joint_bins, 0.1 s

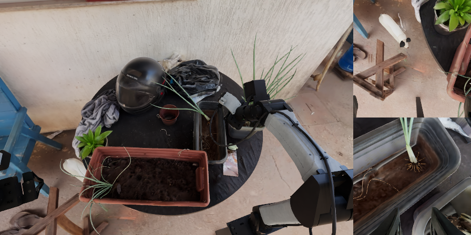R joints -10 87 75 -46 -12 -43, 386 -338 195, 55 12 -82, 53 -81 24, 30. L joints 13 77 98 -84 6 11, 274 356 310, 47 1 -88, 1 -100 -1, 98. Camera 37 -3 800, 55 -17 -82, -30 -95 0

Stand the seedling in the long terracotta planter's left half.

128 134 127 135 125 120 78 128 128 128 128 128 128 255
